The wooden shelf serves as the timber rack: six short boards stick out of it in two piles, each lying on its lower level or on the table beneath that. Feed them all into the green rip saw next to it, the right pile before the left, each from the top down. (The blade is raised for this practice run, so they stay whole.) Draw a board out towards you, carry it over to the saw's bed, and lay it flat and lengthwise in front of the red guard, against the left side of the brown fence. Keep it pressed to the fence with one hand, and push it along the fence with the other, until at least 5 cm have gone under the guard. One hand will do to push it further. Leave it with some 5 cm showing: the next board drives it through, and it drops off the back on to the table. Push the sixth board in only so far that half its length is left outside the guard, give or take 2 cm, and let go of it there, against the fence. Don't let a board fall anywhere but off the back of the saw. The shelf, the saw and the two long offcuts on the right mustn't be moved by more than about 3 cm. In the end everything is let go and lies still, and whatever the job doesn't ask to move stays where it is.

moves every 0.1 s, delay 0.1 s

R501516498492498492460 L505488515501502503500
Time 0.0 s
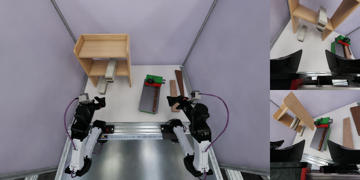C558 R558659333471517594585549517087 L427673338505521598593464503088

R502533496484496485460 L510476530502505507500
R496549491475489478460 L515470552498506511500
R488555487469483475460 L516461567497506514500
R477555479468476471460 L519458577496507516500
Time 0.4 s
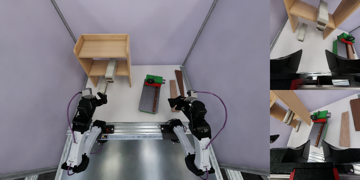C558 R557669332468535588589542516038 L430674347506531595596471503088

R475552476470476469469 L522460581494508517500
R480545478476484470492 L521464574495509518500
R481538480479489474500 L518466565496508519500
R480524481486489481500 L512470547502507515500
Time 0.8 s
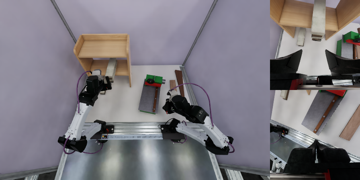C558 R545687323459572556590522537000 L436671373507549587599487499088

R480514483491490487500 L509468532506506511500
R490502492497495494500 L504473516508504507500
R496494497 L502475508508502504500
R502490502 L501478504507501502500
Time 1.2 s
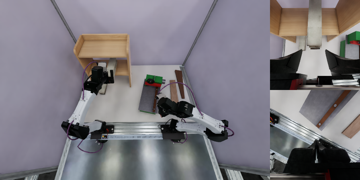C558 R538695318466585541587512547000 L439669383507552585600497494088

R503489502502502501500 L501478503507501501500
R503490502502502501500 L501478503507501501500
R503490502502502501500 L501478503507501501500
R502492502 L501480503507500501500
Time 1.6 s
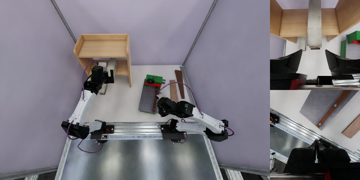C558 R538694318466584541587513547000 L439667383507551585600498493088

R502496501 L501486502505500500500
R502499501 L501492501503500500500
L500496500
L500496500
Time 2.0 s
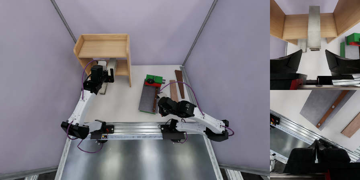C558 R539693318466584543588512546000 L440664384507548587600499493088

L500498499
hold
hold
L501498513503501499500
L503496528504501498500
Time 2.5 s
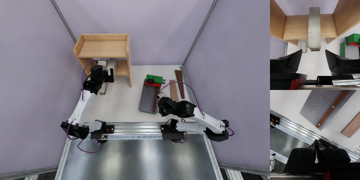C558 R539693318466584543588512546000 L440663384507547588600499493088

L503502542504501499500
L504511552
L502519548498501500500
L501519541
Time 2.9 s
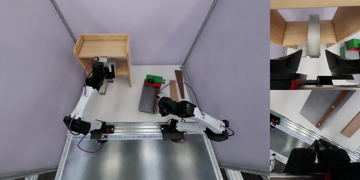C558 R539692318466584543588512546000 L441663394507544590600500493088

L501513527498501499500
L501511517498500499500
L501508509
L500508506
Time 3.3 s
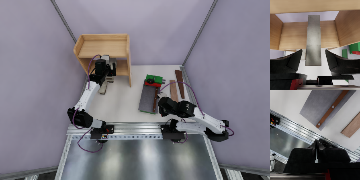C558 R539692318466584543588512546000 L441667402507545589600500493088

L500508505498500499482
L499508505498500499482
L499508505498500499487
L499508504
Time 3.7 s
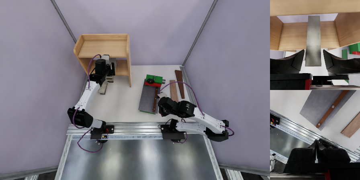C558 R539692318466584543588512546000 L441667402507545589600500493070

L500508504
L499506502
L499503501
L499500500499500499477
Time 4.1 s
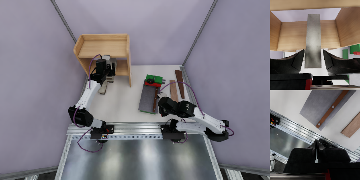C558 R539692318466584543588512546000 L441669403507547588600500493070

L500500500499500500477
L501500499500500500483
L501500499500500500488
L500500498500500500488
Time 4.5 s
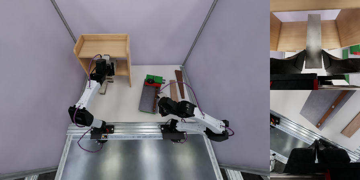C558 R539692318466584543588512546000 L441669404507547588600500493060

L500500498500500500488
L500490495
L500480493
L500481493
L499484495
L499494497
L499499497
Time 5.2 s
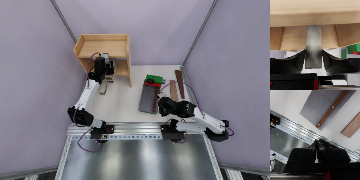C558 R539692318466584543588512546000 L441665402507547588600499493060

L499497498
L499496499
L500495500
L500495500
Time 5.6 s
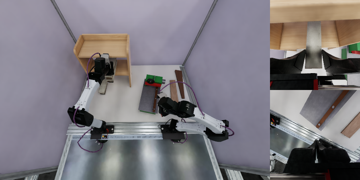C558 R539692318466584543588512546000 L441665402507548587600500493060

L500495500
L500495500
L500495500
L500496500
L500497500
L500498500
L500498500
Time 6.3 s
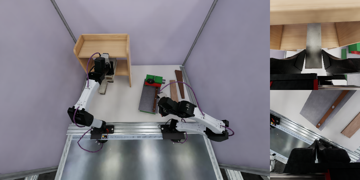C558 R539692318466584543588513546000 L441665402507548588600499493060

L500498500
L500498500
hold
hold
L500498500
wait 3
L504500485499497500490
L507501471498493500490
L516501454498492500490
L521506442498492501490
L521522435496491502490
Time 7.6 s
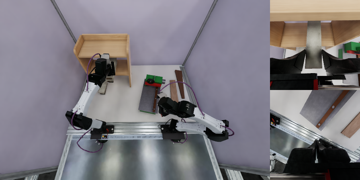C558 R539692318466584543588513546000 L446659394506543590600497495060

L518536433495489503490
L515552435494487503490
L513560438495485503490
L522567445496489502490
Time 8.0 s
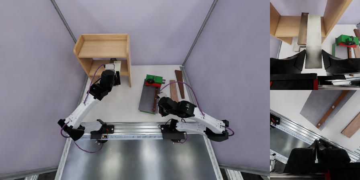C558 R539692318466584543588512546000 L457662373507541591600494495060

L531570451498493502490
L546571456499502503490
L556570459500508503490
L564563464501512502490
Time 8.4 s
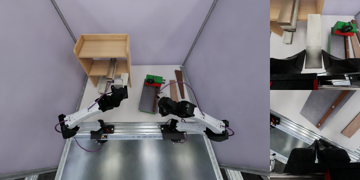C558 R539693318466584543588512546000 L472678355513543589599492489060

L569561467501514503490
L572558469501515504490
L573556469502515504490
L566552476502512505490
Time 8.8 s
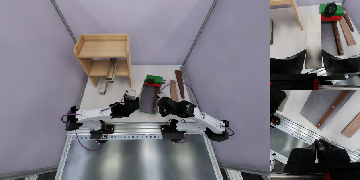C558 R539693318466584543588512546000 L496693343531544584595491470060

L558550482502510505490
L538543493503505507490
L524534500503502507490
L512520503503501506490
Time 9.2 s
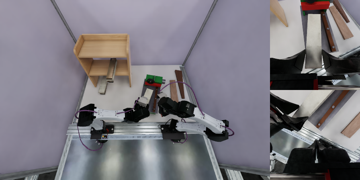C558 R539693318466584543588512546000 L513707337539545581591493460060

L505511504502500506490
R492505496497502502500 L502500503501504506518
R484510493494504503500 L501494503500508507518
R475515490491505503500 L498494507499517509516
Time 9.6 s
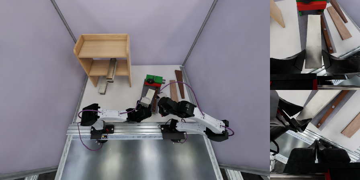C558 R538693318466584542588513545000 L517707337541543580590492458068

R468518487490505502500 L494496512497525510500
R463523489490506499500 L490500523497532510490
R461528489492507497500 L489510528498536512490
R471520494495507498500 L491525515499530514460
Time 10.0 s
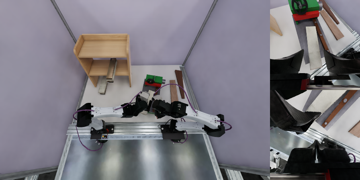C558 R530699314468588536589515543000 L518697344555543571582489443072

R483512497497505500500 L496531501499523514460
R493502500499505502500 L501530487499517511460
R498496501500504503500 L499531485498512510465
R499497501500503502500 L495531489498507510473
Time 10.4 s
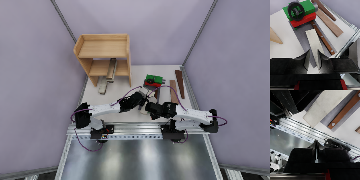C558 R525704313472590533591513540000 L517697349565545561571493430019

R500498500 L493531491498505510488
R500498501 L492528493498503509500
R500498501 L495520495498502507500
L497513497498500505500
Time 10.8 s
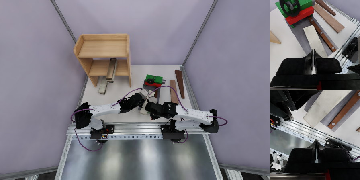C558 R524704313472590533591515538000 L516702347566548558568496426000

L498509499499500503500
L497507500
L498504501
L498502501
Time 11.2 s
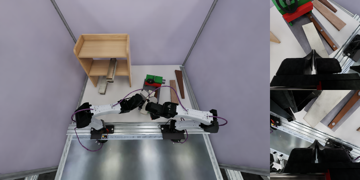C558 R524704313472590533592515537000 L516704346565551556567497426000

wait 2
R502496500 L498499498
R504494500 L498497496
R505491499 L497496494
R506489499 L497493493
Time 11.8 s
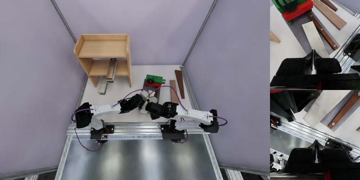C558 R525704313472590533592515537000 L516705346565552556567497425000

R507488498 L496491493
R507490498 L496488495500498498500
R506494498 L496487497501497497500
R505496499 L497486499501497497500
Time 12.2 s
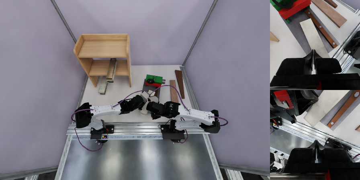C558 R525701313471590534591516537000 L515706343564554555566499424000

R504498499 L498486501501497496500
R503497499 L498487501501497496500
R503497500 L499486501501497496500
R502497500 L499486501501497495500
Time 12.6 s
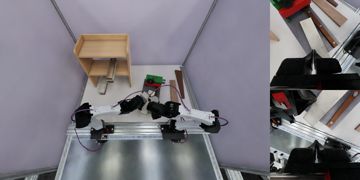C558 R526701313472590533592515537000 L515706343563555555566499425000

R501498500 L499487501501498496500
L500489501501498497500
L501494501
L502499501
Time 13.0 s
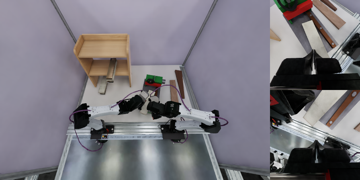C558 R527700313472590533592515537000 L514703343564552557568497426000

L502499501
L502499501
L502499501
L502499501
L502499501
L502499501
L502499501
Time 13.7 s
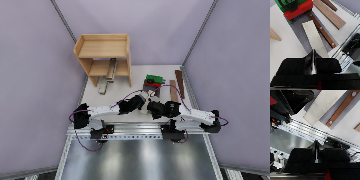C558 R527700313472590533592515537000 L514703343564552557568497427000

hold
hold
L500502500
L500502500
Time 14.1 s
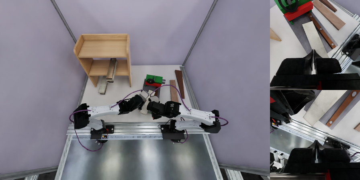C558 R527700313472590533592515537000 L515702343564551557568497427000

hold
hold
R497504501503502500500 L503499510499505498500
R494508501505505500500 L506497521499508497500
R488514500506504498500 L506499531501514498500
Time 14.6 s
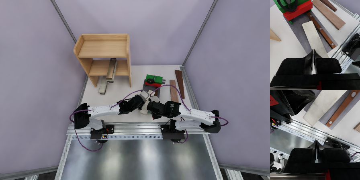C558 R526700313472590535592514537000 L515703344564552556567497426000

R483520498505503496500 L506498540504517499500
R479530499503503493500 L509500535505522499500
R477536499502503492500 L512501529506526499500
R479538502501504493500 L515506518504528498500
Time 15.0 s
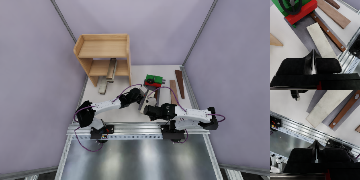C558 R521703312475589539592510537000 L513706356568555549560498420000

R481536504501504494500 L515511509503529498500
R489523507502504499500 L511514505501523498500
R496515507502503501500 L507515504500516499500
R502510505502502501500 L505506503501510498500
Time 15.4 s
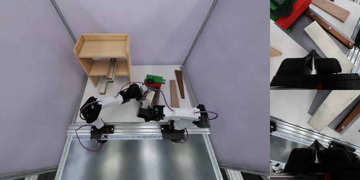C558 R515711313481590540594504535000 L515713361574558534543497410000

R504508503 L506497502502507497500
R505507502 L505493501502505497500
R506507502 L505493502502504497500
R506507501 L504494502502503497500
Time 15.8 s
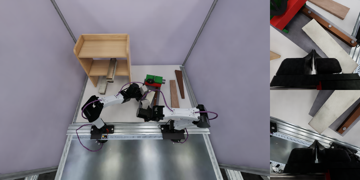C558 R515712313480589541594505535000 L515715361576558530539497408000

R507507501 L503496502501503497500
R506506501 L502496502501502497500
R503504501 L502497502
L501498501
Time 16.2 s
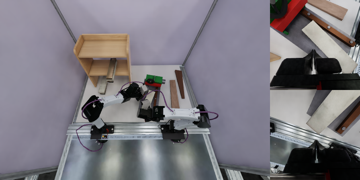C558 R516713314481589542594504534000 L516714361577557529537497407000

hold
hold
L499502499
L498503499
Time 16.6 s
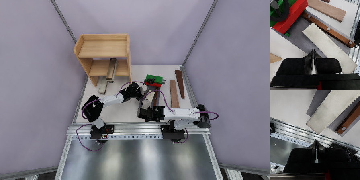C558 R516714314481589542594504534000 L517713362578555529536497407000

L498503499
L498503499
L498503499
L498503499
R501502501501500499500 L505505502500499502500
R502504502502500498500 L511508506
R502506502502499497500 L516507503
R501506502502499497500 L519501502
R500506501502498498500 L519499495501499499500
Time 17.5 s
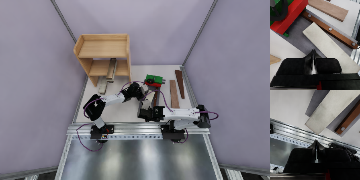C558 R517714314482589543594503533000 L518715363578556529537497407000

R499507500502498497500 L518499490
R499506499501498498500 L514499493
R499504499 L510499495
R499503499 L509499496
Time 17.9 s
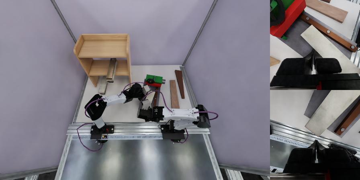C558 R517716315483588544594501533000 L521715362578555530537499407000

R499502499 L509499496
R499502499 L509499496
R499502499 L509499495
R501501511502499497500 L513499498498501499500
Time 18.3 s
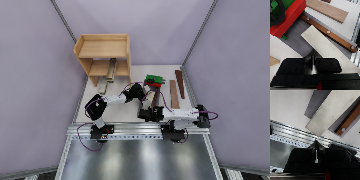C558 R517716315483588544594502533000 L521715362577555531538499407000

R503500523504501496500 L515498501499502499500
R503500527503500496500 L512498506499502498500
R502498526501499498500 L506498509
R503497525501496498500 L505498509498502497500
